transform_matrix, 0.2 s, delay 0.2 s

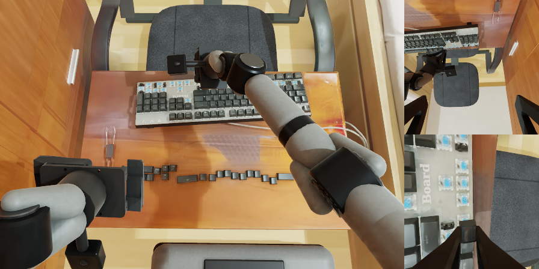R 593 118 57, 21 38 -90, 96 8 26, 15. L 277 247 350, 57 1 -82, 2 100 2, 89. Camera 148 95 852, 34 2 -94, 2 -100 -1
right matrix: -0.165 0.964 0.209 0.593 0.923 0.077 0.376 0.118 0.346 0.255 -0.903 0.057; gripper: 0.015
left matrix: -0.821 0.021 0.570 0.277 0.031 0.999 0.008 0.247 -0.570 0.024 -0.822 0.350; gripper: 0.089

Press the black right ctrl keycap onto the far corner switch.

right matrix: -0.168 0.964 0.206 0.593 0.918 0.077 0.388 0.121 0.358 0.254 -0.899 0.061; gripper: 0.007
left matrix: -0.822 0.021 0.570 0.277 0.031 0.999 0.008 0.247 -0.569 0.024 -0.822 0.349
